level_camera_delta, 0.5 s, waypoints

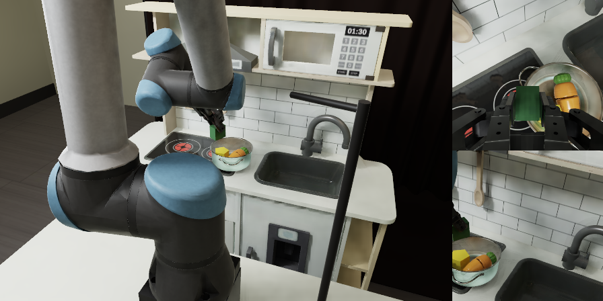R -26 412 876, 41 85 33, 63 1 -78, 25. Camera 520, 0 49 87, 100 -1 0

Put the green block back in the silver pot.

R521498496501499500475
